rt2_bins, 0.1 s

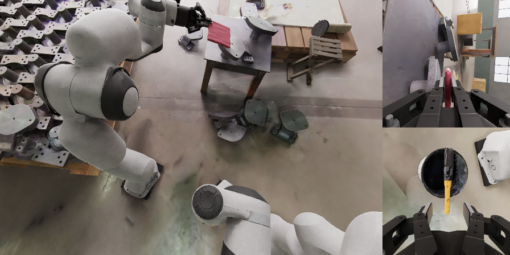R -20 -40 279, -11 -29 -95, -33 -89 31, 47. L 697 307 462, 50 -80 -34, 16 -30 94, 9. Camera 34 100 960, 31 14 -94, 40 -92 0

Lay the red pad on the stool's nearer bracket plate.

0 128 128 128 128 128 128 115 131 124 127 129 129 128 254
